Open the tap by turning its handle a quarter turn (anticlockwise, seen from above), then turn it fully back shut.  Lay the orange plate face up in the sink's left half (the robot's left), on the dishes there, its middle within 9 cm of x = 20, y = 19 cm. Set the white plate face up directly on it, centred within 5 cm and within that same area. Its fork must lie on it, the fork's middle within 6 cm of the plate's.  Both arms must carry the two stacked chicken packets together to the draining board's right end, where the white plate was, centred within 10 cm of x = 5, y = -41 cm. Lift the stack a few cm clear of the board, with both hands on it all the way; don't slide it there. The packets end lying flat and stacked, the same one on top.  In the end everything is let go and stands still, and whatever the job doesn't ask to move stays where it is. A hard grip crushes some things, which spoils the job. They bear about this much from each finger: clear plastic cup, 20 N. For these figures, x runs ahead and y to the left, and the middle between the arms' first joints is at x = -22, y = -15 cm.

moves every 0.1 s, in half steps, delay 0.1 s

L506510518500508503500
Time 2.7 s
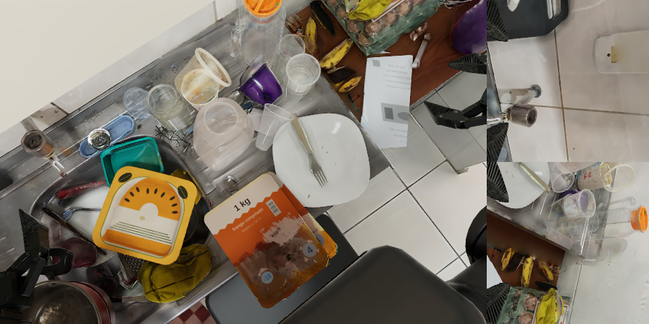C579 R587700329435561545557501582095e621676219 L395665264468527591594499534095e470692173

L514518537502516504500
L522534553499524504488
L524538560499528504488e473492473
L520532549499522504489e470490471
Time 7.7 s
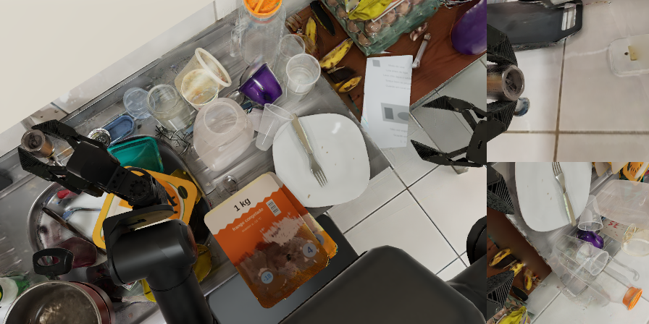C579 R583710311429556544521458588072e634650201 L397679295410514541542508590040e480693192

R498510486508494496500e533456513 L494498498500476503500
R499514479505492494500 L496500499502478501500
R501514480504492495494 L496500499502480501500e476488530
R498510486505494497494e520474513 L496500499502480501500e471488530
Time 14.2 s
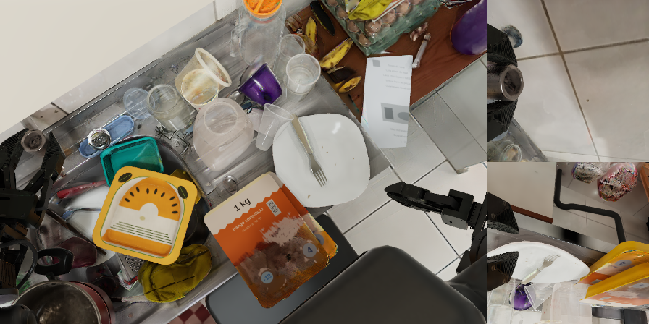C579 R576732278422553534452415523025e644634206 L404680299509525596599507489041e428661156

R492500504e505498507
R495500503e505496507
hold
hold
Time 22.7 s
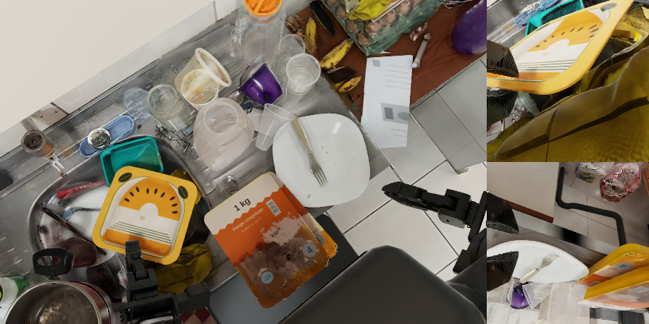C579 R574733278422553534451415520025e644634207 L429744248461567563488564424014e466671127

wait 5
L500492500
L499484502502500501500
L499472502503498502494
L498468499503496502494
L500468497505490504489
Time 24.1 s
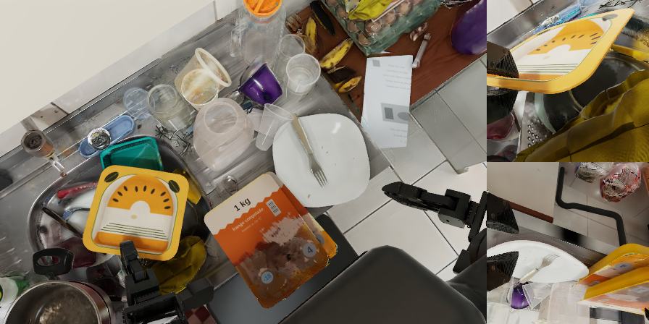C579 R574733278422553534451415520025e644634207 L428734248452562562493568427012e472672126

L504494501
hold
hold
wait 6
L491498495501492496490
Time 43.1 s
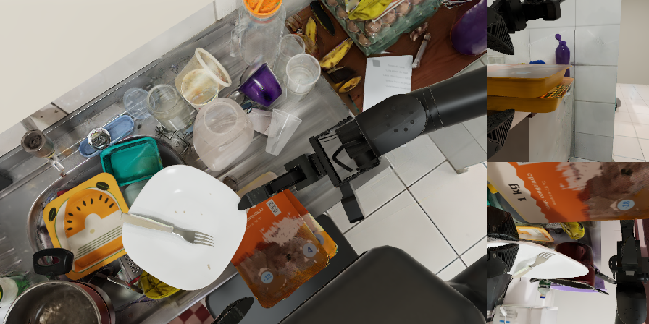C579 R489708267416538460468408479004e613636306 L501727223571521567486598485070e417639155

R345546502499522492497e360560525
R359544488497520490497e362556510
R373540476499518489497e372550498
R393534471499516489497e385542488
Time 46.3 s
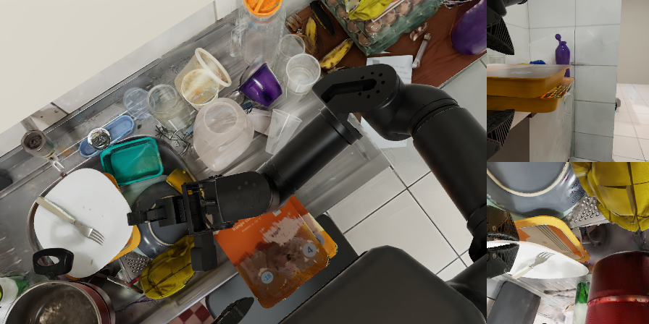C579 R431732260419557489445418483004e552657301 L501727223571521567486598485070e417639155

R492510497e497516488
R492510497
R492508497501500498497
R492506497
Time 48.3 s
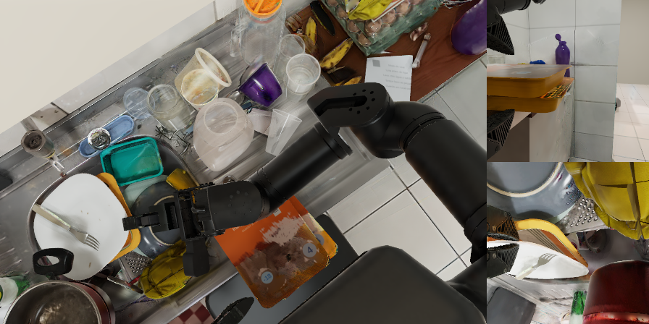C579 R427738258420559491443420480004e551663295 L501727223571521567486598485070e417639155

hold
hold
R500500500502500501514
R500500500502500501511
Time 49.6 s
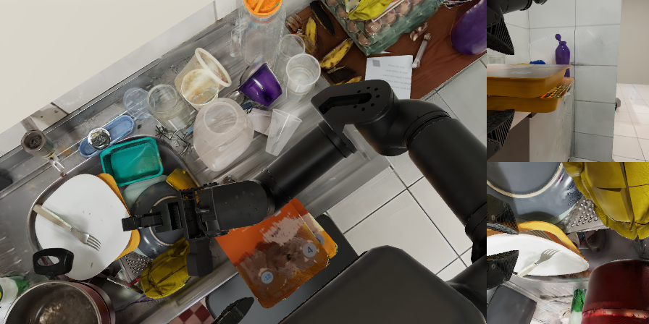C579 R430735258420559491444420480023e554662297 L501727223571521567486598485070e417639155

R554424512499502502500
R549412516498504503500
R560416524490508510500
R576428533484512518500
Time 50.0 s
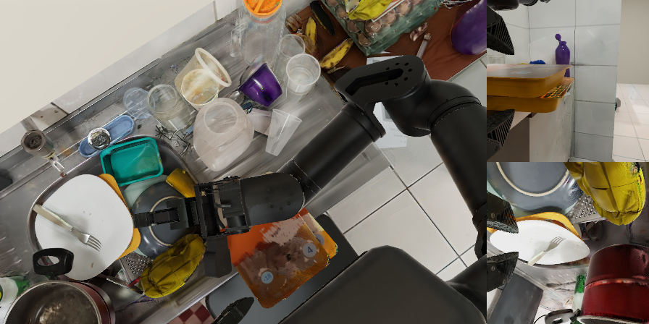C579 R440720260418556491445418483025e565657304 L501727223571521567486598485070e417639155

R589444540481514518500
R591448537480514515500
R591446537480516515500
R592444535481516518500
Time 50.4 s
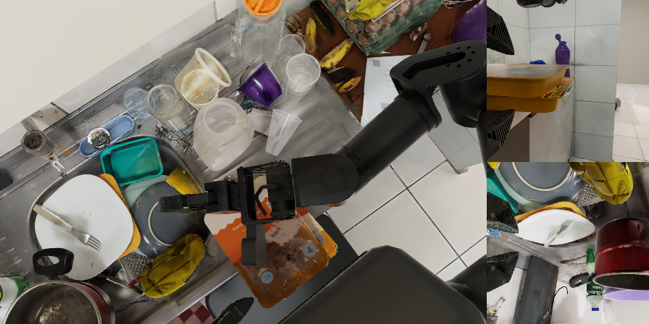C579 R455706266410543491457410498025e587654307 L501727223571521567486598485070e417639155

R591446537479514517500
R591448537480514515500
R589444540482516516495
R591446537482516516495
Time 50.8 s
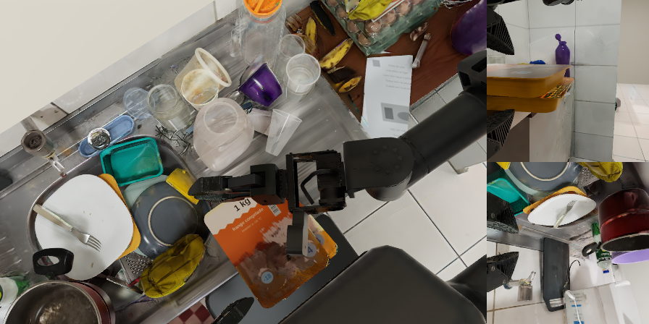C579 R472693272404529495470406515025e610646304 L501727223571521567486598485070e417639155

R591448537480516515495
R591448537480514515500
R556470526491510508500
R522498517
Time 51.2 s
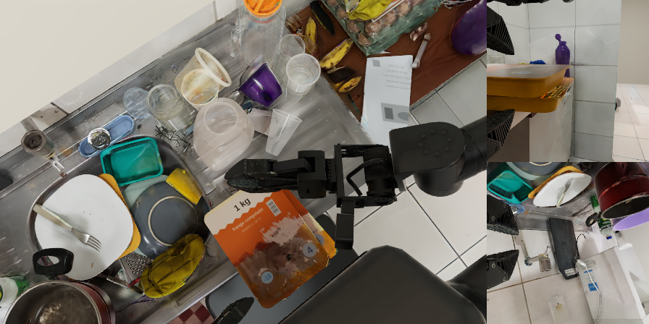C579 R488681278401517501484406530021e628635297 L501727223571521567486598485070e417639155

R502502501
R503502500
hold
hold
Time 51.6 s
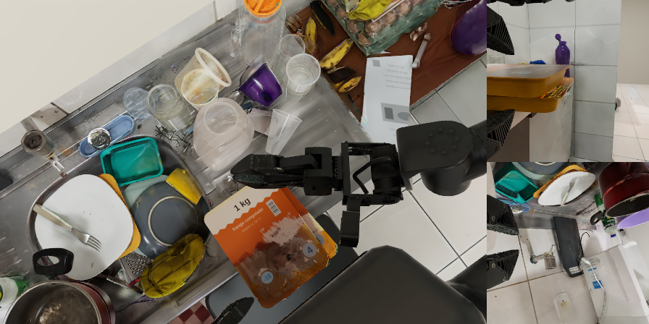C579 R490681279401517502484406530020e630633296 L501727223571521567486598485070e417639155

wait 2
R501508506e500502500
R508526522509502502500e502506497
R520552542519504502500e503512492
R537584547526504500500e506520489
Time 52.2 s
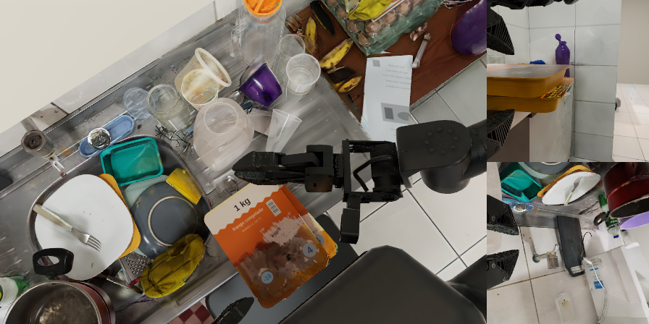C579 R491684282401515504486404525020e630634295 L501727223571521567486598485070e417639155

R555606544530502498500e508524483
R574626528529496495500e511526480
R591638508527490491500e511526476
R606644489526486487500e513526474
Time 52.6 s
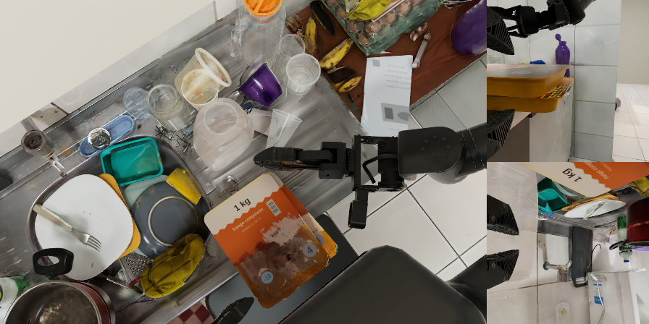C579 R503703289401514505486401503020e632637292 L501727223571521567486598485070e417639155

R612636471521484486500e514522473
R607618462516484487500e511520476
R588592463509486489500e511514480
R557558474505490491500e507510488
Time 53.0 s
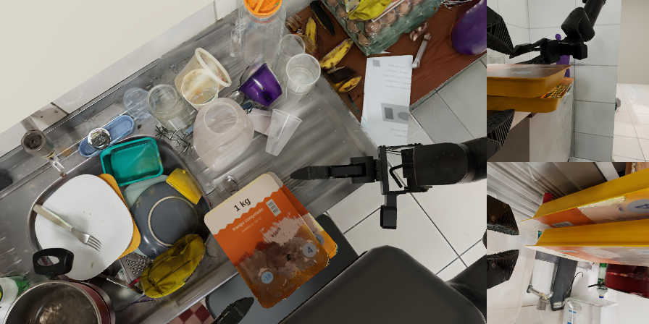C579 R523726284402521496480403486020e635641288 L501727223571521567486598485070e417639155

R524526489e502504494
R504504498
hold
hold
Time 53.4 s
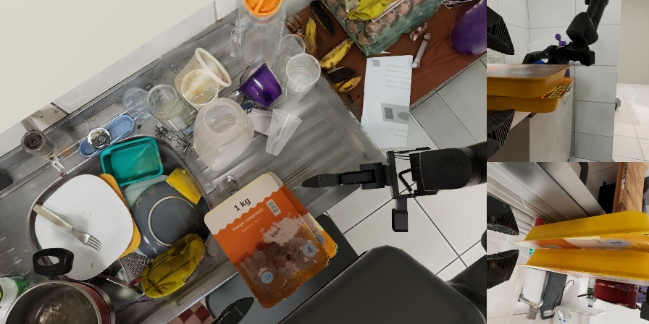C579 R528732281403524493477404484020e635642286 L501727223571521567486598485070e417640155

hold
R490504503 L505504507
R482506504502500501500 L511506512502500501500
R479508504 L513508516
R479506504503500502500 L513508513503500500500
R482506504 L510508513
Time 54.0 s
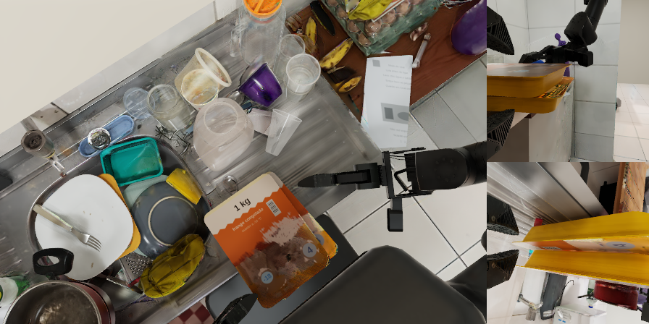C579 R525733281403523493478404483020e634644287 L503728225571520568486598486070e417642158

R482504504e483510515 L510508510
R486504504e484506518 L508504509502500501500
R485500503 L508504509
R483498505 L508502509
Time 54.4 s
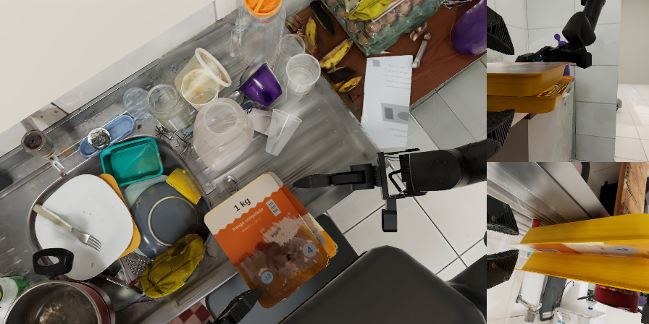C579 R523734282403523493478404483020e632646288 L505729227571520568485598487070e417644161

R488502503 L508502509
R489504501 L507502508
R492504501 L505502507
R492502501502502501500 L505502507
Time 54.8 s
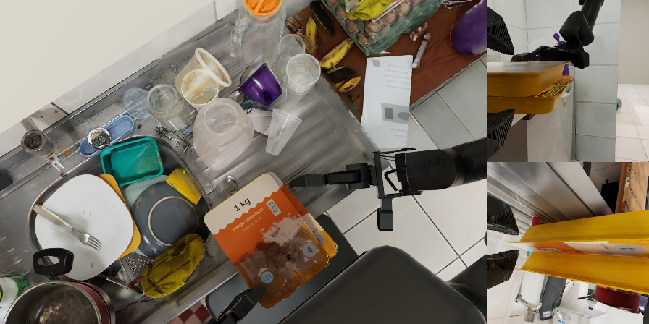C579 R521734282403523493479404482020e631647288 L507730228571520568485598487070e417645162

R490502503 L505502507
R491504498 L505502507
R491504498 L504502508
R492504501 L504502508
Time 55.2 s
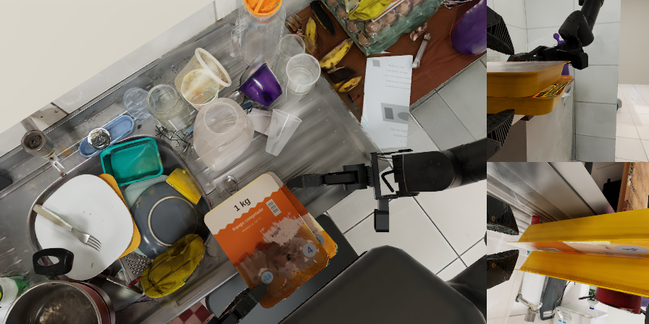C579 R519734282403522494479404482020e630648288 L508730229571519568485598487070e418646164

R492502501 L504502508
R490502503 L505504507
R490502503 L505504507
R490502503 L503502505
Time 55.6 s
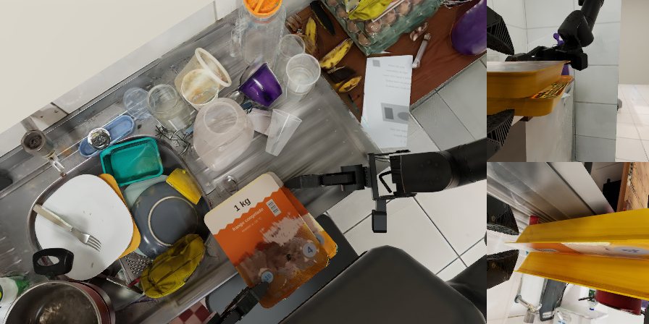C579 R518735281403522494479404482020e630649288 L509730230571519568485598487070e418647165

R490502503 L502502507
R493500502500500500479 L501502506502500501469
R498500503500500500480 L500500503502500501469
R498500503500500500486 L500500500502500501474
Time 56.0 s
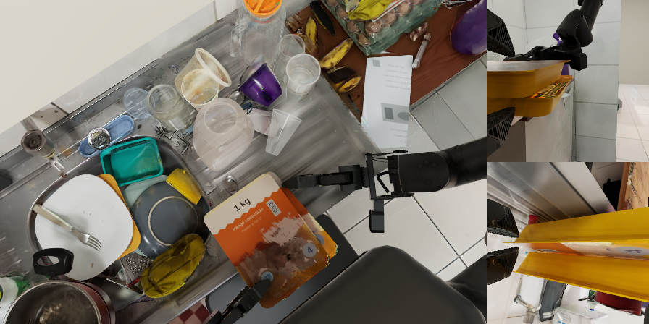C579 R517735281403522494479404482010e629649288 L509731231571519568485598487058e418648166

R498500503500500500495 L500500500500500500489
R499500502500500500495 L499498502500500500495
R499500502502500501495 L499498502500500500495
L502498501500500500495
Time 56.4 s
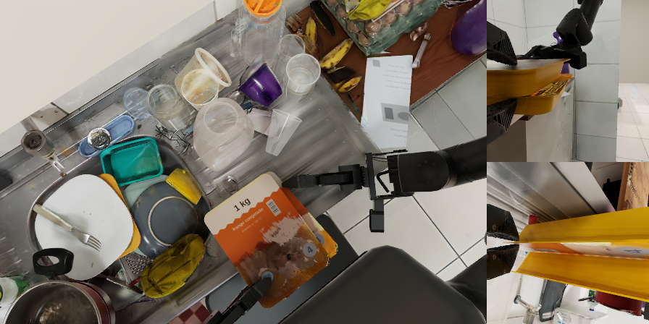C579 R517735282403522494479404482005e629649288 L509731231571520568485598487045e418648166

L500498500500500500505
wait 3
R503478502 L503476502501498498500
R505456504498498499495 L506454505
R505442507 L508440506
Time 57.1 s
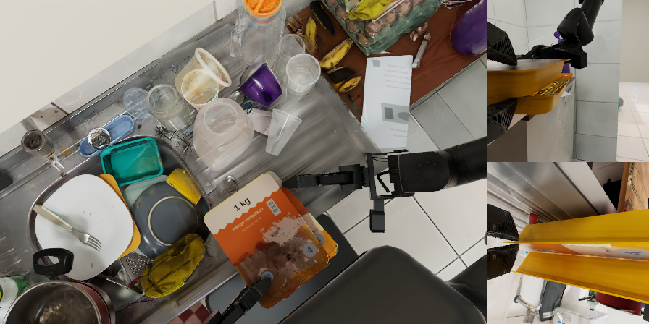C579 R517733282403523494479404482005e630648289 L509729231570521568485598486044e418647164

R504440508 L507440508
R502462504 L505462507
R500484503 L502484504
R499496502 L502496501
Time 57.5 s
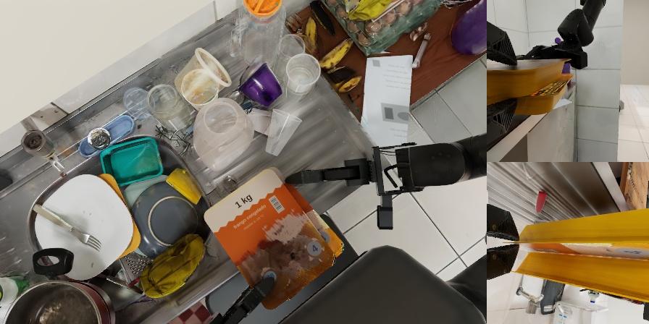C579 R518725282403523493479404482005e633641289 L510721232570520568485598487044e417642160

R500496500 L502496501
R500496500 L502496501
R500496500 L502496501
L502496501
L503496500
hold
R507498508 L511498509
R516500515 L520498516
R522500520 L525500520
R522500520 L525500520
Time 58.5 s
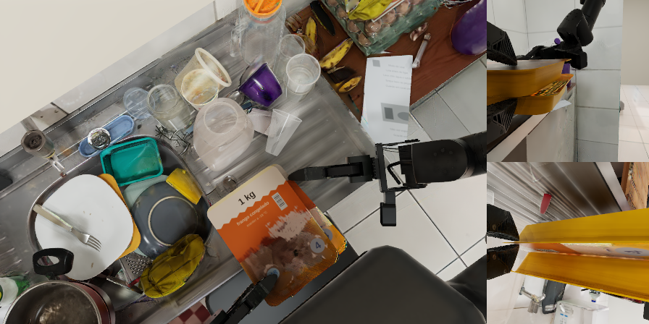C579 R520725285403523493479404482005e634640289 L512721234570520568485598487044e417643162

R522502520 L525498520
R522502520 L525498520
R522502520 L525500520
R522502520 L524500521
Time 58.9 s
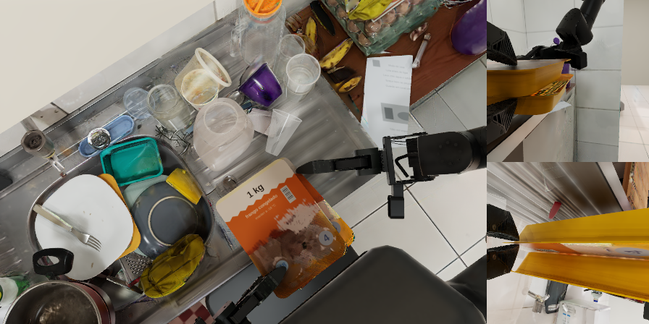C579 R525725289403523493479404482005e635637289 L517721238570520568485598487044e417647167

R521500519 L524498521
R519500521 L524498521
R522502520 L524500521
R522502520 L525500520
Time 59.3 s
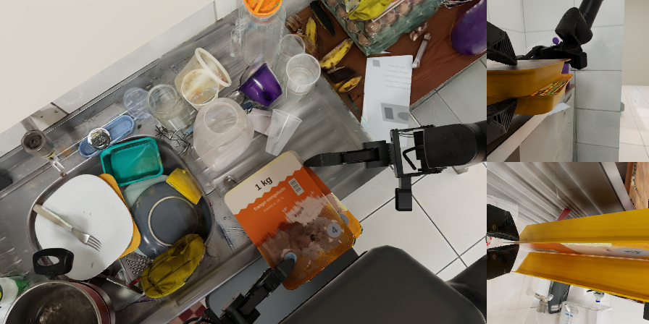C579 R529725292403523493479404482005e635636289 L521721242570520568485598487044e418650171

R522502520 L525500520
R521502522 L524500521
R521502522 L524500521
R522500520 L524500521
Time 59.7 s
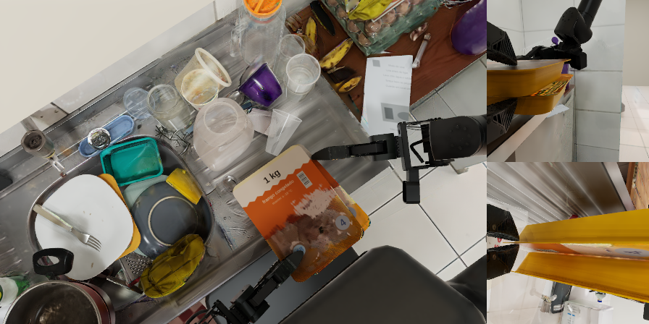C579 R533725296403523493479404482005e635634290 L526721245570520568485598487044e419654176

R522500520 L524500521
R522502520 L524500521
R521502522 L524500521
R521502522 L524500521
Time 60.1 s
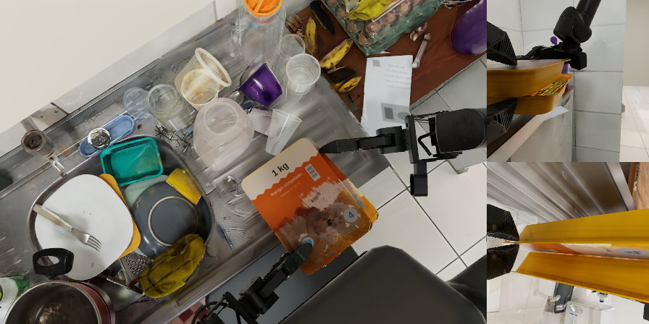C579 R538726300403523493479404482005e636633290 L530721249570520568485598487044e421657180

R521502522 L523500523
R521502522 L523500523
R522500520 L525500523
R522500520 L524498521
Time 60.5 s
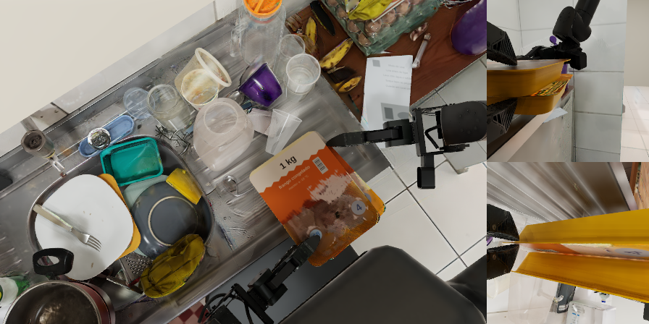C579 R542726304403523493479404482005e636633290 L535721253570520568485598487044e423660184

R522502520 L524498521
R521502522 L523500523
R521502522 L523500523
R521502522 L523500523
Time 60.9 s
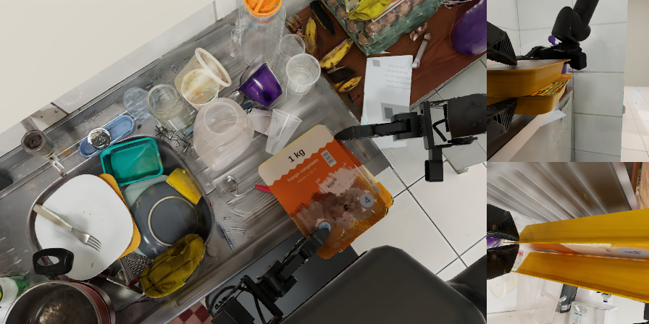C579 R547726308403523493479404482005e636632290 L539721257570520568485598487044e426663189

R521502522 L523500523
R521502522 L523500523
R521502522 L523500523
R519504521 L523502523
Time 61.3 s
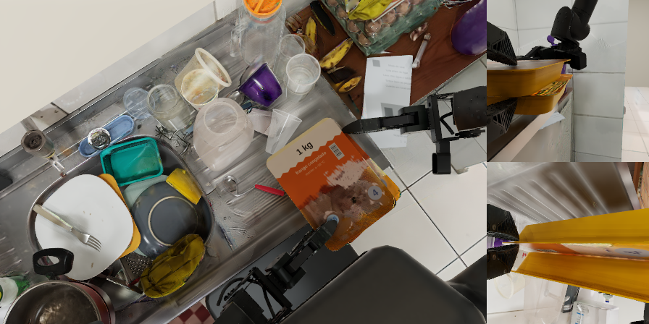C579 R551726312403523493479404482005e636632290 L544721261571520568485598487044e429666192

R519504521 L523502523502498501500
R521502522 L523500523
R521502522 L523500523
R521502522502500501495 L523500523
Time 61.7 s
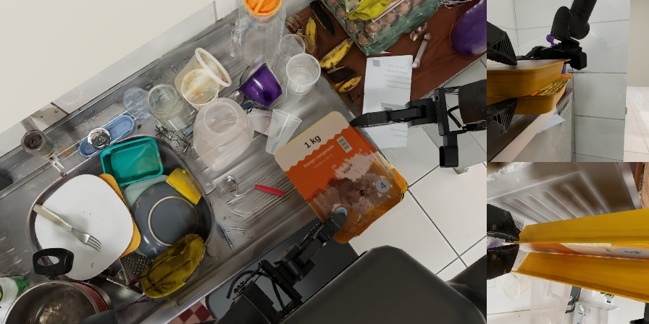C579 R556726316403523493479404482005e635633290 L548722265570520569485598487044e433668196

R521502522 L523500523
R519502521 L523500523
R518502519 L520500523
R516502518 L517500521
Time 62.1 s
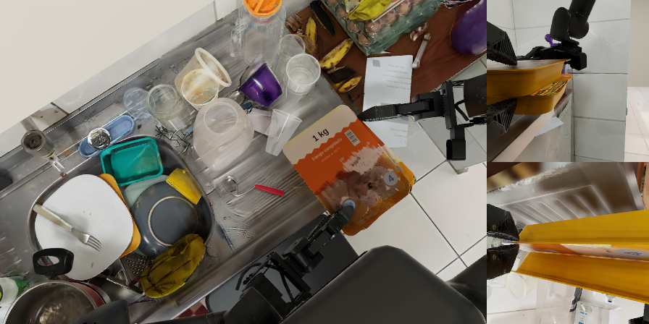C579 R560727319403522493479404482005e634634291 L552722268570520569485598487044e436670200

R512502514 L515500517
R507510511 L510506513
R503516505 L505512509
R502518504 L502514507
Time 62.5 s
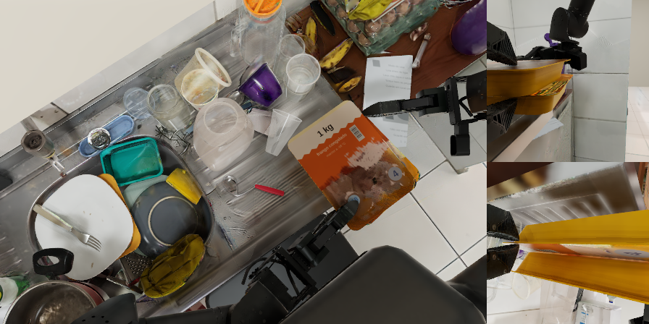C579 R562727322403522493479404482005e634636291 L555723271570520569485598487044e438672202

R503516502 L503514505
R503514502 L505512504
R503514500 L505510504
R503514500 L505510504
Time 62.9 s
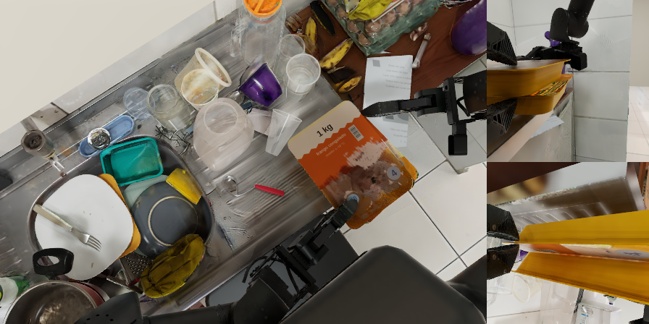C579 R563730322403522493479404481005e632639291 L555726271570520569485598488044e440673202

R503512500 L505510504
R502510501 L505508504
R502510501 L505508504
R502510501 L505508504
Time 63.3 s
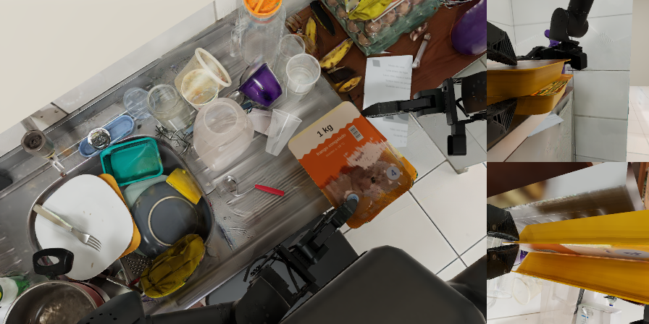C579 R563732323403522493479404481005e631640292 L556727272570520569485598488044e441674202

R503510500 L505506504
R501510498 L503506502
R501510498 L503508502
R502510501 L505508504
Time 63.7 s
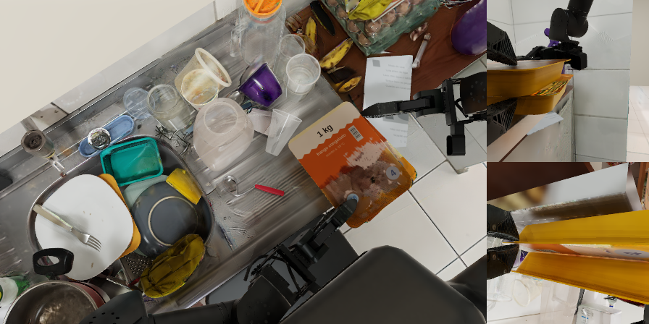C579 R563733323403522493479404481005e631642292 L556729272570520569485598488044e441674202

R502510501 L505506504
R503510500 L505506504
R503510500 L505506504
R501508498 L503504502
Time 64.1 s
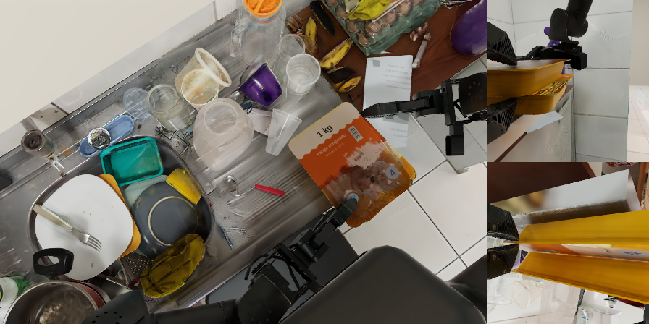C579 R564735323403522493479404481005e630643292 L556730272570520569485598488044e442675203

R498504499
R501504498
R501504498
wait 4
R500502497498498499517 L502500501500500500525
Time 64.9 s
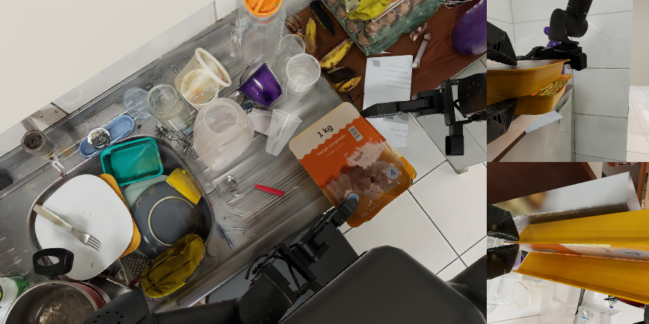C579 R564735323403522493480404481005e629644292 L557731272570520569485598488044e443675203

R500502497498498499517 L502500501500500500525
R500502500500500500515 L499502502500500500520
R502502501500500500507 L495510496499498502508
L495510496
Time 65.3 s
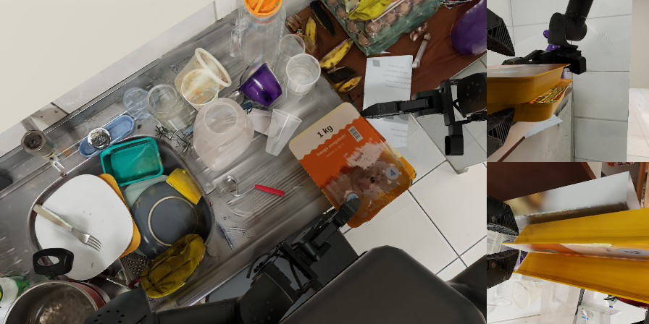C579 R564735323403522492480404482020e629644292 L557729273570518569486598489067e443675203

L495510496
L496506499
L497504500
R512496502 L492500491
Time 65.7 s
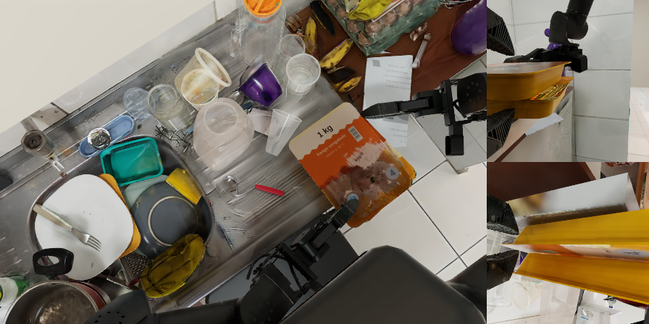C579 R564736323403522492480404482022e629644292 L557730273570519569485598488068e443675202

R523494503 L482498484
R530494504 L479494481
R530496504 L481492482
R527498501 L484490485
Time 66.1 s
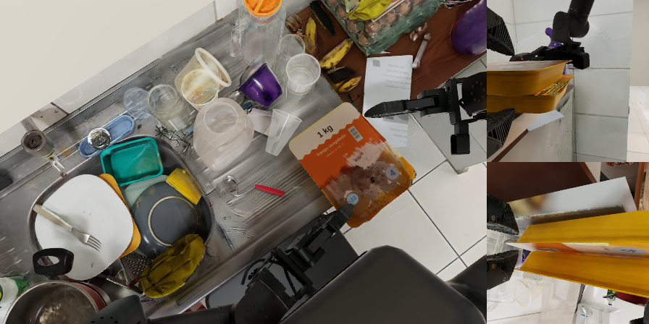C579 R567734324403521492480404482022e629644292 L554730270569519569485598488068e440674200

R522498502 L489494488
R542476502 L474472474
R565454505 L457452458
R552468505 L467466471
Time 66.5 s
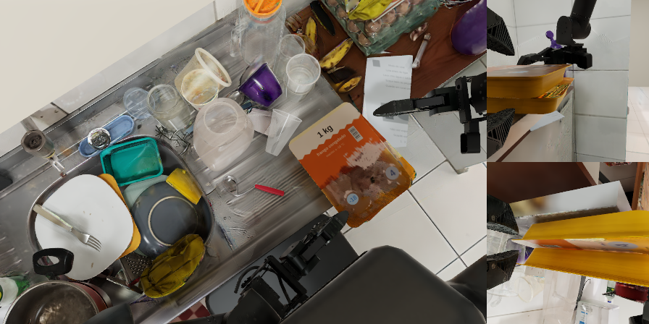C579 R573731324403521492481404482022e631642291 L549727265570519569485598488068e436672197

R522492502 L489486491
L502496501
hold
hold
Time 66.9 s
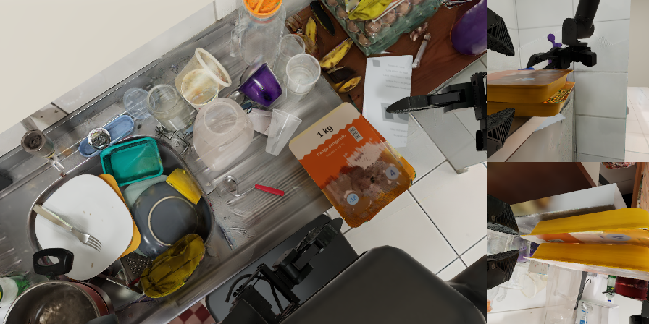C579 R578728324403522492480404482022e632639291 L547724263569519569485598488068e432669194

hold
hold
hold
hold
